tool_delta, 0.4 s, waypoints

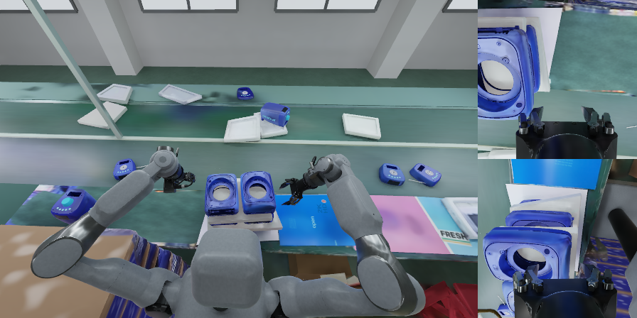R 189 789 448, -49 87 11, 5 15 -99, 75. L -267 789 532, -1 93 36, -100 1 -5, 68. Camera 1191, -1 76 65, 100 1 0

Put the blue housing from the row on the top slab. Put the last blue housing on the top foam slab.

R505501493502500499501 L499510497501499499501
